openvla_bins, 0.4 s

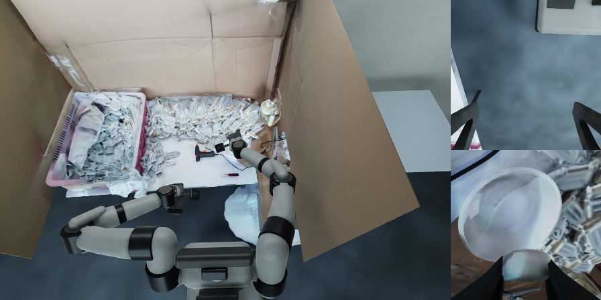R 60 -29 1330, 5 7 100, -29 -95 8, 35. L -218 243 1139, 0 54 84, 6 84 -54, 89. Camera 1228, -2 -51 -86

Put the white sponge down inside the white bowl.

121 123 131 132 121 123 87 128 128 128 128 128 128 253
